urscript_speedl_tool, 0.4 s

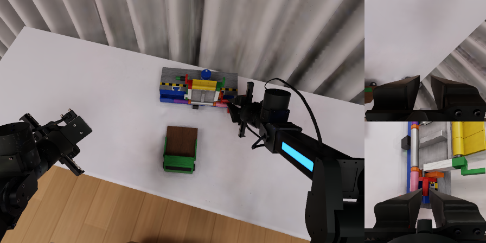R 151 682 356, -45 59 67, 7 -73 68, 10. L -275 563 211, 7 70 71, -57 -56 61, 16. Camera 763, 0 92 39, 100 0 0

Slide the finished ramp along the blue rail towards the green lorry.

speedl(in_tool([0.022, 0.000, 0.012, 0.00, 0.00, 0.00]), a=5) # right
rq_move(255) # right
speedl(in_tool([0.000, 0.000, 0.000, 0.00, 0.00, 0.00]), a=5) # left
rq_move(205) # left
